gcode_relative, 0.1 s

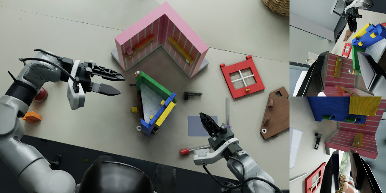R 263 -155 118, 67 65 -35, 20 29 94, 14. L 269 71 235, -2 -98 -18, -45 17 -88, 44. Camera 77 -32 936, 25 5 -97, 20 -98 0

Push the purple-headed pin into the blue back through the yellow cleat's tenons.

T1 G91 G1 X1.2 Y-3.1 Z-1.7 A-3.4 B-0.5 C2.0 S13.4
T2 G91 G1 X-1.3 Y0.5 Z3.4 A-2.4 B2.3 C0.7 S45.1
